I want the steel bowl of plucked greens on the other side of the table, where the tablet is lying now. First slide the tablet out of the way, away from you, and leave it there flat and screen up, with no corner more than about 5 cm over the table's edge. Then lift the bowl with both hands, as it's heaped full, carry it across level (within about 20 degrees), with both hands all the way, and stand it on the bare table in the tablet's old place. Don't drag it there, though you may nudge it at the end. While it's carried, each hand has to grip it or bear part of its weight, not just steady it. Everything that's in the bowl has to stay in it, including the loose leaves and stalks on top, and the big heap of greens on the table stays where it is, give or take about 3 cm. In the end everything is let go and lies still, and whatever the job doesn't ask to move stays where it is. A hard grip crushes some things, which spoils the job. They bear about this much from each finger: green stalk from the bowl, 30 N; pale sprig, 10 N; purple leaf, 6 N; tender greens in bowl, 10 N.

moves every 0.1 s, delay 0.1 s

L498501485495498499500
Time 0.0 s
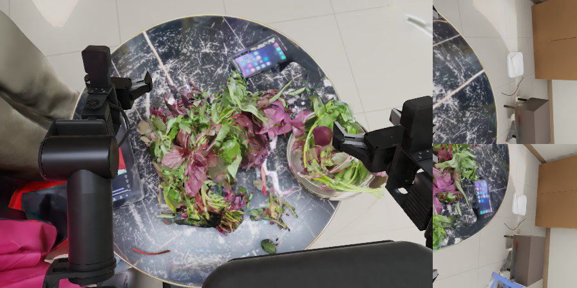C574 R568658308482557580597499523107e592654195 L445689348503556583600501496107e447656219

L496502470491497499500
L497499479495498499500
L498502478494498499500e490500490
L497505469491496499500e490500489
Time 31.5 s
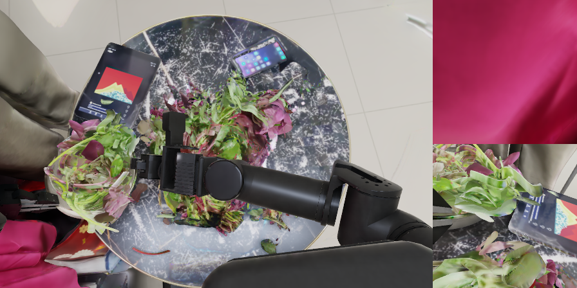C574 R448715296432569523573568512008e561645256 L401715271570570513444565449008e411623243

R501504500 L501503500
R501505500 L501503499
R501505500 L502503499
R502504500 L502502499
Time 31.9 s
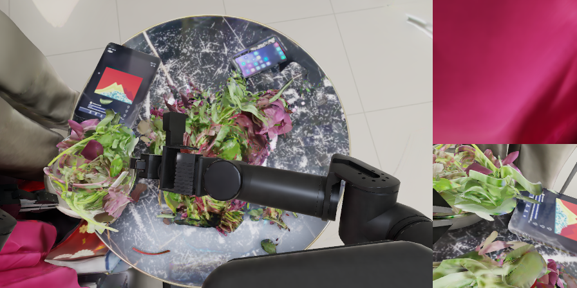C574 R447715296431569523572568511008e561643258 L400715271570570513444565449007e412625242

R502504499 L502502500
R502504499 L502502500
R502504499e500503495 L502501500
R502503499e500504495 L502501500
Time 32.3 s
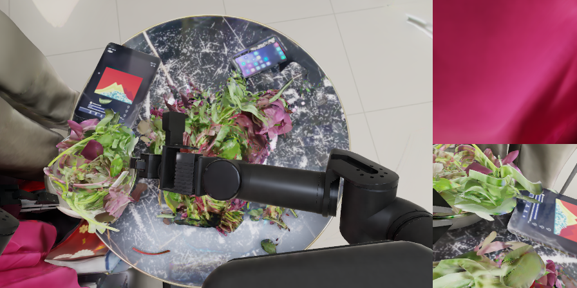C574 R447715296431569524572568512008e561642260 L400716271570570513444565449007e413626242

R502503499e501504495
R502502499
R501502499
hold
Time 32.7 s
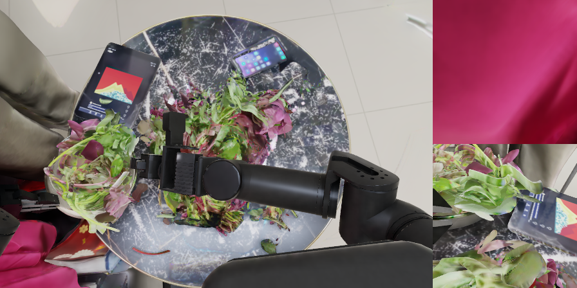C574 R448716296431569523572568512008e561643259 L400716271570570513444565449007e413626242

hold
hold
hold
hold
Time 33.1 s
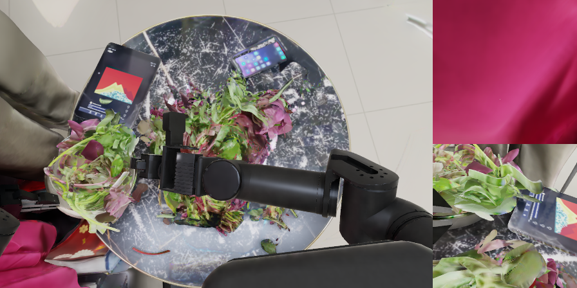C574 R448716296432569523572568512008e561642259 L400716271570570513444565449007e413626242

R501501499500499500514 L501501500500500500521
R501501499500499500512 L501501500500500500521
R501501500501500499510 L501500501500500500516
hold
hold
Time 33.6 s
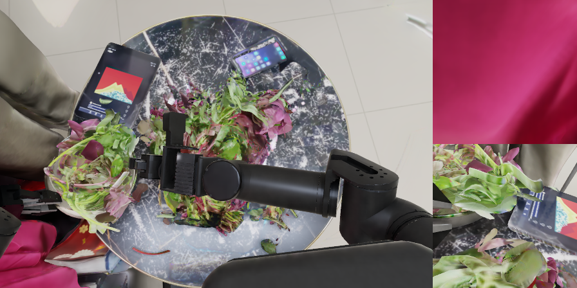C574 R448716296432569524573567512019e561642259 L401716271570570513444565449027e413626242

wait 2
R502495500 L495493498
R505492500 L491486496
R508488500 L491475495
R510484501 L494460500502498499500
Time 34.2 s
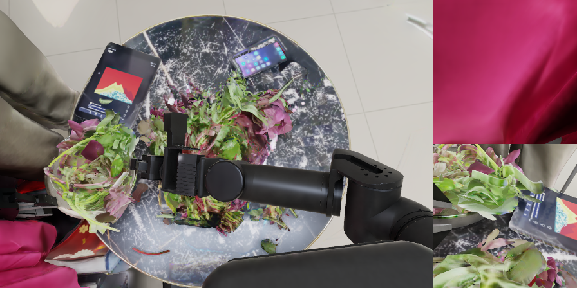C574 R449714295432570523573567513020e563642260 L399714268569572510442563448027e407618241

R507486501 L496469503502498499500
R507483501500500501510 L504468501501496502500
R504488500500500500510 L508478497499497503500
R507484502500500500507 L512466500500494502500
